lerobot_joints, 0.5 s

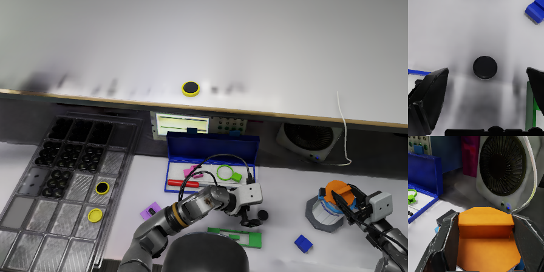R joints -4 -55 -27 17 41 13 59, 319 -321 145, 86 46 -23, 48 -88 2, 46. L joints -55 14 -42 -1 -22 61 -35, 282 -115 51, 14 -77 -63, -98 -18 1, 72. Camera -23 10 820, 57 5 -82, 10 -99 1
{"right_j1.pos": -4.1, "right_j2.pos": -54.7, "right_j3.pos": -27.1, "right_j4.pos": 17.0, "right_j5.pos": 40.6, "right_j6.pos": 13.5, "right_j7.pos": 59.3, "right_grip.pos": 56, "left_j1.pos": -55.5, "left_j2.pos": 14.1, "left_j3.pos": -41.6, "left_j4.pos": -1.2, "left_j5.pos": -22.1, "left_j6.pos": 60.7, "left_j7.pos": -35.3, "left_grip.pos": 87}

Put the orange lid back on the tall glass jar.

{"right_j1.pos": -2.3, "right_j2.pos": -54.7, "right_j3.pos": -27.4, "right_j4.pos": 16.8, "right_j5.pos": 40.6, "right_j6.pos": 13.8, "right_j7.pos": 59.4, "right_grip.pos": 0, "left_j1.pos": -55.5, "left_j2.pos": 14.1, "left_j3.pos": -41.6, "left_j4.pos": -1.2, "left_j5.pos": -22.1, "left_j6.pos": 60.7, "left_j7.pos": -35.3, "left_grip.pos": 88}
